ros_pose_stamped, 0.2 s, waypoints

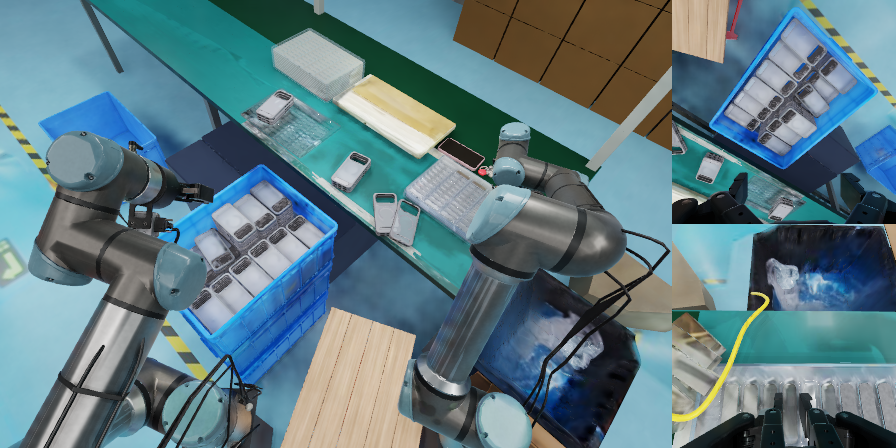R 622 -510 58, -23 -25 -94, -73 68 0, 19. L 373 356 420, 48 -2 -88, 2 100 -1, 88. Camera -82 48 1039, 55 0 -84, 3 -100 3
right_pose: {position: {x: 0.6223, y: -0.5103, z: 0.0576}, orientation: {x: 0.393, y: -0.903, z: 0.070, w: 0.160}}
right_gripper: {position: 0.0193}
left_pose: {position: {x: 0.3726, y: 0.3562, z: 0.4205}, orientation: {x: 0.009, y: 0.968, z: -0.008, w: 0.249}}
left_gripper: {position: 0.0876}

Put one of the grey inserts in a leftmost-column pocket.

right_pose: {position: {x: 0.6215, y: -0.5093, z: 0.0542}, orientation: {x: 0.393, y: -0.903, z: 0.069, w: 0.160}}
right_gripper: {position: 0.0196}
